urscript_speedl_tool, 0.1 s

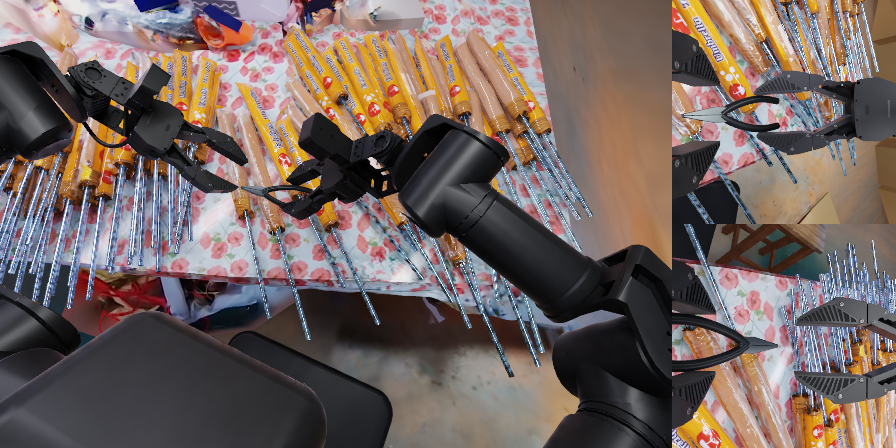R -87 594 314, -70 71 11, 16 1 99, 54. L -185 555 337, 72 67 -16, -21 0 -98, 52. Camera 753, 0 92 39, 100 0 0

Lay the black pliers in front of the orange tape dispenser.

speedl(in_tool([0.000, 0.000, 0.000, 0.00, 0.00, 0.00]), a=5) # right
rq_move(224) # right
speedl(in_tool([-0.002, -0.001, 0.078, 0.07, 0.08, 0.06]), a=5) # left
rq_move(149) # left
